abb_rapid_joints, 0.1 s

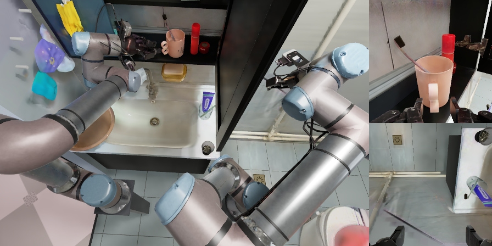R joints 45 -126 110 -93 -70 -40, 375 -367 419, 45 2 -89, 2 100 3, 88. L joints 76 -87 113 -172 -128 202, 579 131 402, 50 -75 -44, -83 -55 -1, 42. Camera -97 -14 994, 46 0 -89, 5 -100 2
T_ROB_R: MoveAbsJ [44.9,-125.5,110.4,-93.4,-70.4,-40.2], vmax, fine, tool0;
T_ROB_R: g_MoveTo 87.6;
T_ROB_L: MoveAbsJ [76.1,-87.4,112.7,-172.3,-127.8,202.4], vmax, fine, tool0;
T_ROB_L: g_MoveTo 42.5;

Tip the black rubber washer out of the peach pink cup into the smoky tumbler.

T_ROB_L: MoveAbsJ [75.2,-83.9,110.7,-173.3,-128.5,203.0], vmax, fine, tool0;
T_ROB_L: g_MoveTo 42.0;
